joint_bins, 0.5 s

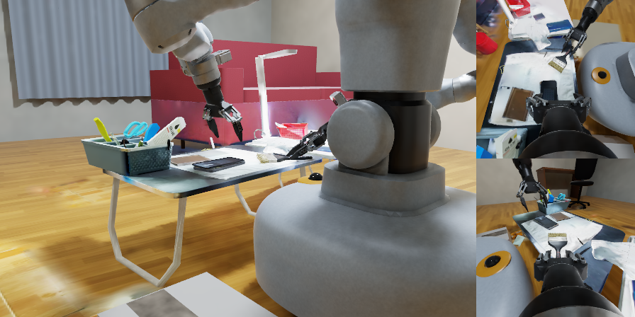R joints -86 56 22 106 6 -15 -40, 377 -112 18, 48 67 -56, 81 -58 0, 47. L joints 20 -39 28 -102 -6 40 67, 421 112 89, 1 -41 -91, -100 -4 0, 101. Camera -443 828 259, 74 -64 -20, -66 -76 0

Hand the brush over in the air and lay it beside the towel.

128 130 127 126 127 129 130 5 124 131 132 126 121 130 123 255
